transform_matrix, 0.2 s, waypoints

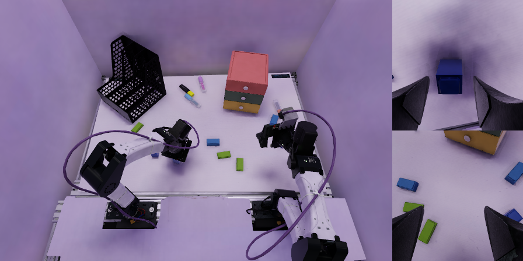R 265 -264 187, 86 33 -39, 30 -94 -13, 82. L 229 119 33, 31 -11 -95, -34 -94 -1, 60. Camera -185 8 952, 52 2 -86, 0 -100 -2
right matrix: 0.417 0.302 0.857 0.265 0.004 -0.944 0.331 -0.264 0.909 -0.134 -0.395 0.187; gripper: 0.082
left matrix: 0.889 -0.342 0.305 0.229 -0.326 -0.940 -0.106 0.119 0.323 -0.005 -0.946 0.033; gripper: 0.060

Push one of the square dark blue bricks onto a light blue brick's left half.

right matrix: 0.416 0.303 0.857 0.265 0.004 -0.944 0.331 -0.264 0.909 -0.134 -0.394 0.187
left gripper: 0.055
